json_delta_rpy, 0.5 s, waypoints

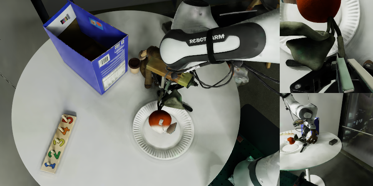R 440 71 68, -11 31 -94, 94 35 0, 6. Camera 213 383 798, 34 -29 -89, -64 -77 1

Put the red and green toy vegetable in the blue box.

{"arm": {"position": {"x": 87.0, "y": 47.0, "z": 186.8}, "rotation": {"roll": -4.0, "pitch": -11.4, "yaw": 11.6}, "grip": 0.00}}
